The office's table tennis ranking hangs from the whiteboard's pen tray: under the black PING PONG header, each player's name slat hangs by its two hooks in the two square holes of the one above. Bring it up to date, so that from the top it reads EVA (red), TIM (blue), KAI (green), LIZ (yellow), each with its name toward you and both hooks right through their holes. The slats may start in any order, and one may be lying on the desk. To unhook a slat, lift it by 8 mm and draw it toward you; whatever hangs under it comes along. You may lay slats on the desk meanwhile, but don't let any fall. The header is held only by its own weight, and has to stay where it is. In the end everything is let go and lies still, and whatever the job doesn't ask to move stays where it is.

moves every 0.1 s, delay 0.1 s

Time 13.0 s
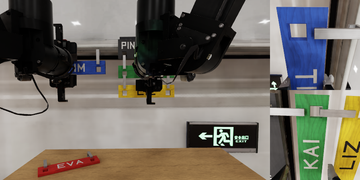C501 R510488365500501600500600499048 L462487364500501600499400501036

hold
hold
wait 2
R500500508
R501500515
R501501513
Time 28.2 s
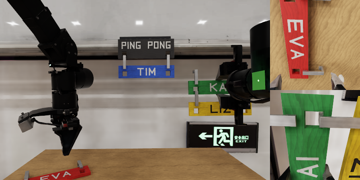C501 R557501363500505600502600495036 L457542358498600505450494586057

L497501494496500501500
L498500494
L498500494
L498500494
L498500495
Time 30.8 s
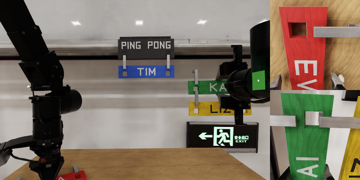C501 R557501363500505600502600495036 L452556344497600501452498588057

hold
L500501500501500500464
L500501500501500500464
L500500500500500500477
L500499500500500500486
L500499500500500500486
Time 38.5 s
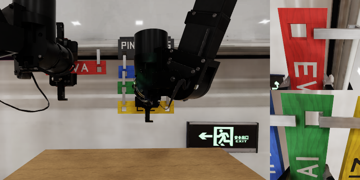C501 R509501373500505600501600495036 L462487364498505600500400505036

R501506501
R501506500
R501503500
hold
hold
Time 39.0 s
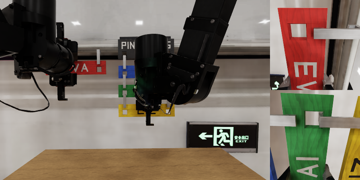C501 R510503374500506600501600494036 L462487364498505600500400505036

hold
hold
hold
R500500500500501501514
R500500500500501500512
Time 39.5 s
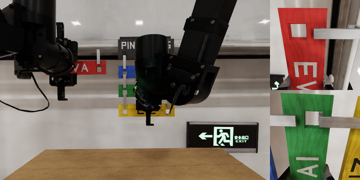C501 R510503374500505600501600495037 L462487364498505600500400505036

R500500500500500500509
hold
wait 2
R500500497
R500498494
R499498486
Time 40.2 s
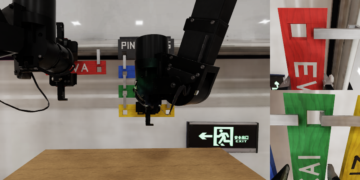C501 R509503373500505600500600495047 L462487364498505600500400505036

R500496479
R501481479501501500500
R503466484503502500500
R504460492503502500500
R504468497
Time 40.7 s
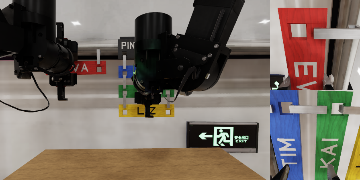C501 R509494366500502600499600498047 L462487364498505600500400505036

R503484503
R501495506
R501503507
R501503506
R501502504
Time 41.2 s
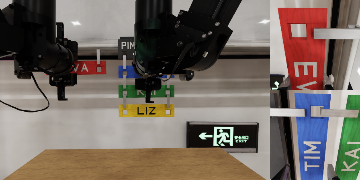C501 R510488367501502600500600498047 L462487364498505600500400505036

R500501502
hold
hold
hold
hold
hold
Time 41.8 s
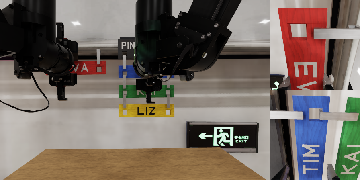C501 R510488368502502600500600498047 L462487364498505600500400505036

hold
R500501506501500500500
R500503512
R500501509
R500498508
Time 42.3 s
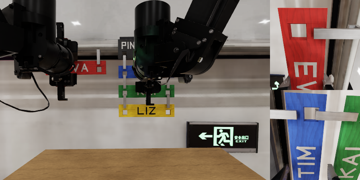C501 R510490370501503600501600497047 L462487364498505600500400505036

R499497508
R500499509
R501501505
R500500503500501499494
R500499502500501500494
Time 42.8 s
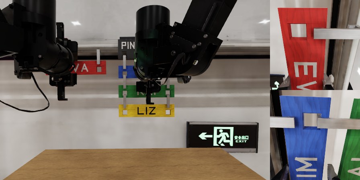C501 R510489373501502600501600498047 L462487364498505600500400505036

R500499501500500500478
R500500500500500500480
R501500500500500500487
R501500500500500500487
R500500499500500500487
R500495499
R500491499
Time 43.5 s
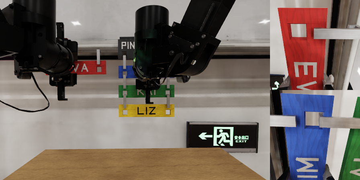C501 R510489374502502600501600498036 L462487364498505600500400505036

R500491499
R500492499
R500493499
R500493499
R500493500
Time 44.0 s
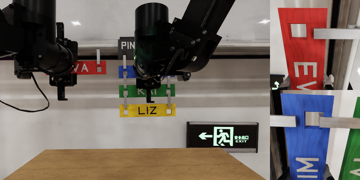C501 R510489374502503600503600497036 L462487364498505600500400505036

R500493500
R500494500
R499495500
R499496500
R499497500
R500498500
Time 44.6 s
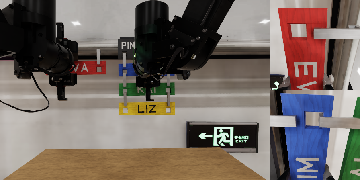C501 R510488374501502600502600497036 L462487364498505600500400505036

hold
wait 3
R500499500
R499499500
R499499498
R499500496
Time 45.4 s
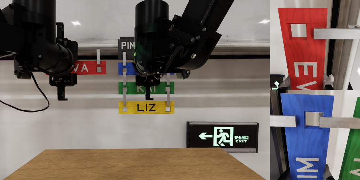C501 R510487374501502600501600498036 L462487364498505600500400505036

R500501493
R501502491
R501502492
R501502493
R501502492
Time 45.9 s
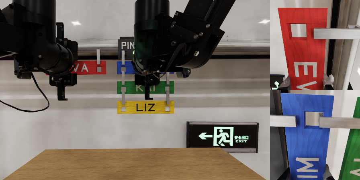C501 R509486371501502600501600498036 L462487364498505600500400505036

R501502493
R502502495
R502503498
R502503499
R501503499
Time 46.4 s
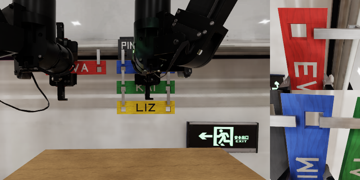C501 R509486369501501600501600499036 L462487364498505600500400505036

R501503499
R501502499
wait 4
R504501497
R507501493
R517502491 L511500499
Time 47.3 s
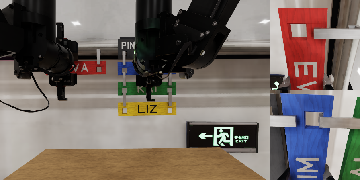C501 R510487368501502600502600498036 L462487364498505600500400505036

R525504492 L523499499
R530506496 L534498498
R531507498500499501490 L536499498
R529506499 L537500497
R530507499 L537500497
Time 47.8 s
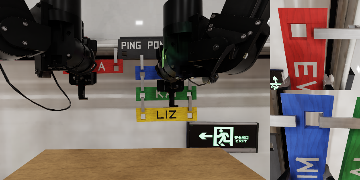C501 R524491365503503600503600497036 L475486363499504600500400504036

R530508499500498501490 L537500498
R530508498 L537501498
R519504499 L524501498
R520504499 L524501498
R523505499 L530500498
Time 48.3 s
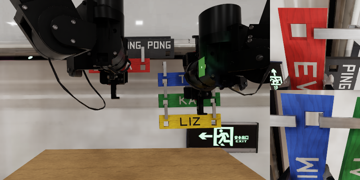C501 R537495364502505600503600495036 L492486363499504600500400504036

R529507499 L535500497499501500490
R520504499 L526501497
R516503499500498502490 L518501501
R514503499 L517502503
R516504500 L517502502
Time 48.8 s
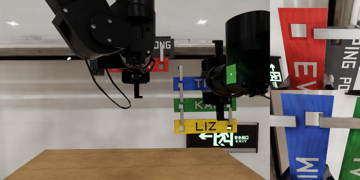C501 R547498363501505600503600495036 L503486362500504600500400504036

R513503500 L514502501
R508502500 L510501501
R506502500 L505501503
R506503500 L502502504
R506503500 L501502505
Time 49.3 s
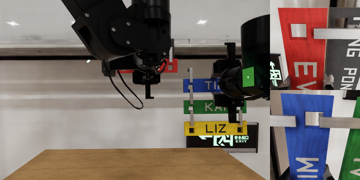C501 R554500363501505600502600495036 L509486363500504600500400504036

R507503500 L501502506
R507503500 L501502506
R504502500 L501502504
L501501502
hold
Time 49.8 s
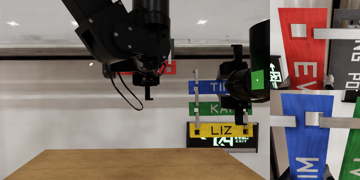C501 R557501363502505600502600495036 L509487366498505600500400505036

hold
hold
hold
hold
hold
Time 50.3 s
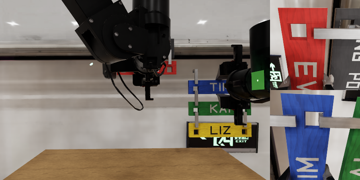C501 R557501363501505600501600495036 L509487366499505600500400505036

hold
L500499501
L501499502
L501499504
L500500505
L500502506
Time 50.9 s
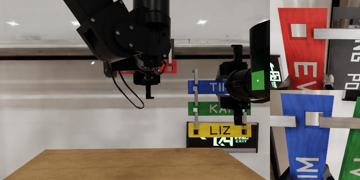C501 R557501363500505600501600495036 L509487366499505600500400505036

L500501507
L501501508
L501501508
L500502509
L500502509
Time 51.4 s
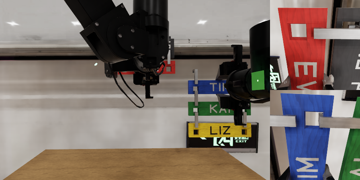C501 R557501363500505600501600495036 L509487370499505600500400505036

L501501505
L501501504
L501501505
L500503504
L500504502
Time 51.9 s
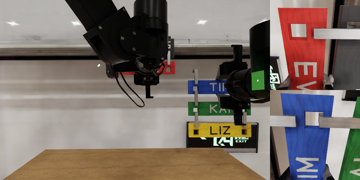C501 R557501363500505600501600495036 L510487373499505600500400505036

L500506500
L500506500
L500505500
L500504499
L500503499
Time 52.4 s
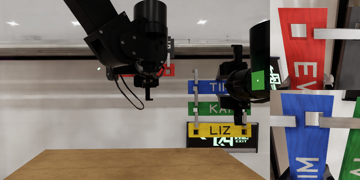C501 R557501363500505600501600495036 L509488374499505600500400505036

L500503499
L500502499
L500502499
hold
hold
hold
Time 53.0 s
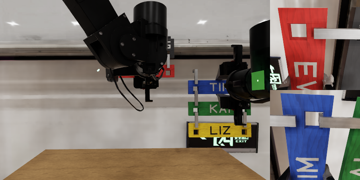C501 R557501363500505600501600495036 L509489373499505600500400505036

L500500500500501500514
L500500500500500500511
L500500500500500500508
hold
hold
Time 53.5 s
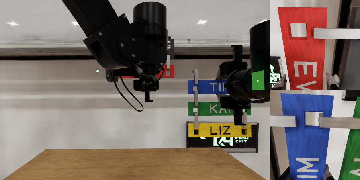C501 R557501363500505600501600495036 L509489373499505600500400505046

hold
R493500500 L500498497
R485500499 L500497494
R473499499 L499497485
R466498500 L497497477
R477500500 L497496483
R479502500 L485500491501499499540
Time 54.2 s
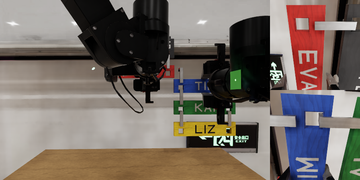C501 R545500362498504600501600496036 L510489367501506600501400506046

R474502500499503499490 L472504495501499499540
R464501500 L466505496501499499527
R464501500 L465504498502500499508
R467502500 L464505499
R465502499 L464506500
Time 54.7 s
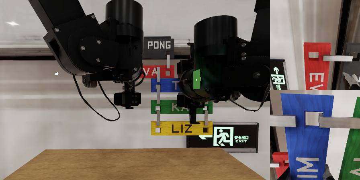C501 R530499362499503600500600497036 L497493365499505600500400505086

R478502499 L477502500
R481502499 L477502501
R479502500498502499490 L472505500502501501500
R470501499 L463508501
R480502499 L476503500
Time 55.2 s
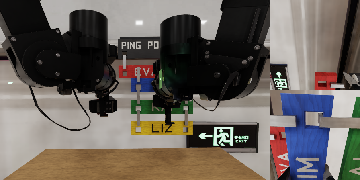C501 R517499362499504600500600496036 L482496365500504600500400504087

R489504502 L479501500
R492504505 L478503500
R492503505 L473505501
R492502503 L479503500502501500500
R494502502 L486501499
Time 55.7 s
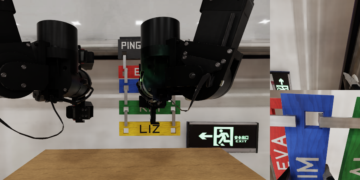C501 R511500363499504600500600496036 L470499365499504600500400504087

R497502503 L488501500
R499503504 L490503500
R500503504 L491503500
R500503504 L492503499
R500502504 L492503499
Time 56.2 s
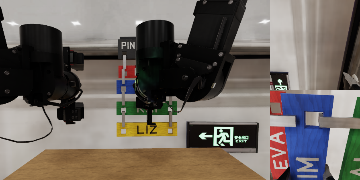C501 R510500364499504600501600496036 L465500365501502600499400502087

R500502504 L492503500
R500502504 L492502500
R500502503 L495502500
R500502502 L497502499
L499501500
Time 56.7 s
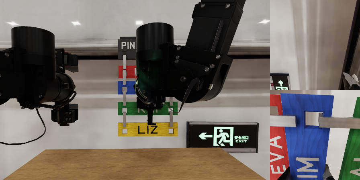C501 R510501366501504600501600496036 L462500365500502600499400502087

hold
hold
hold
hold
hold
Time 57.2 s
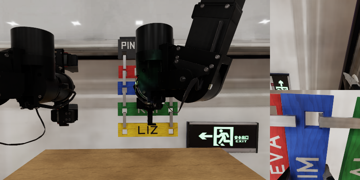C501 R510501366501505600501600495036 L462501365501502600499400502087

hold
hold
R499499501
R499499502
R500500504
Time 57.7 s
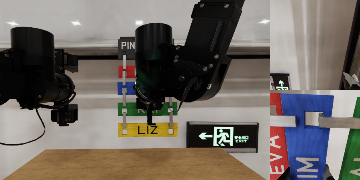C501 R510501366501505600501600495036 L462501365501502600500400502087

R500501505
R500501506
R500500507
R500500509
R500500509
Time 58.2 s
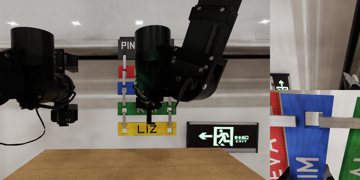C501 R510501369501505600501600495036 L462501365501502600500400502087

R500501509
R500501509
R499500506
R499500505
R500500505
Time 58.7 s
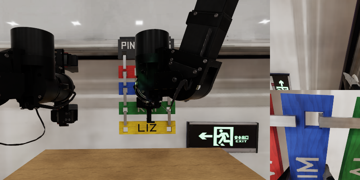C501 R510501373501505600501600495036 L462501365501502600500400502087

R500502503
R500503501
R500504500
R499504500
hold
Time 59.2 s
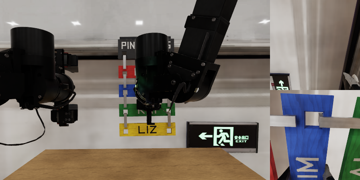C501 R510503374501506600502600494036 L462501365501502600500400502087

hold
hold
hold
hold
R500500499501500501514
R500500500501500501512
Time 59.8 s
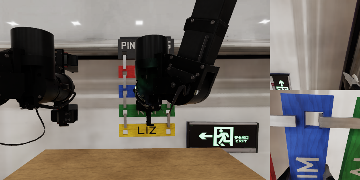C501 R510503374500505600501600495037 L462501365501502600500400502087

R500500500500500500509
R500502499
R500503499
hold
R500500497
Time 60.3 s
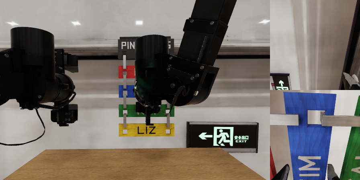C501 R510503374500504600500600496047 L462501365501502600500400502087

R500498494
R500497485
R501497478
R515501478500501501540
R529503482500501501540
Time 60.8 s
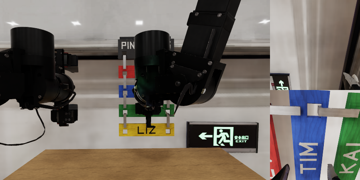C501 R509503369499506600502600494047 L462501365501502600500400502087

R528502489501502501528
R528502492501501502509
R531504492
R536505494500500501500
R536504494
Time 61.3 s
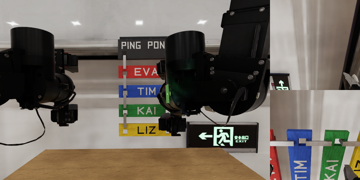C501 R524507362501508600502600492088 L462501365501502600500400502087

R535504493500500501500
R533504493
R531504493
R527504494500499502500
R523502495
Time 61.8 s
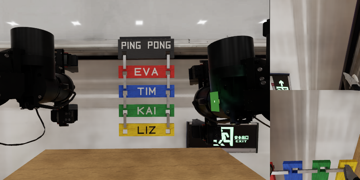C501 R541510359502510600502600490088 L462501365501502600500400502087

R518502496
R513500497
R510500497
R510502497
R509502498500500500500
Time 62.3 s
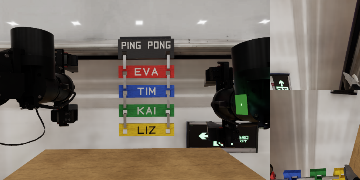C501 R548511357501510600501600490088 L462501365501502600500400502087

R509502498
R508501498
R508501498
R506501498
R504501499
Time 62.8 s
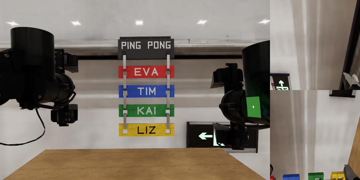C501 R552512357501510599501599490088 L462501365501502600500400502087

R502500499
hold
hold
hold
hold
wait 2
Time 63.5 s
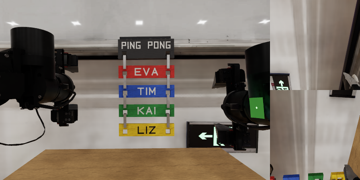C501 R552512357501510600501600490088 L462501365501502600500400502087

hold
hold
hold
hold
hold
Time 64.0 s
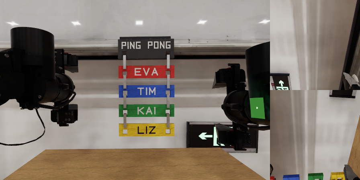C501 R552512357501510600501600490088 L462501365501502600500400502087

hold
hold
hold
hold
hold
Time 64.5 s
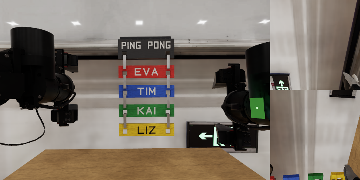C501 R552512357501510600501600490088 L462501365501502600500400502087

done
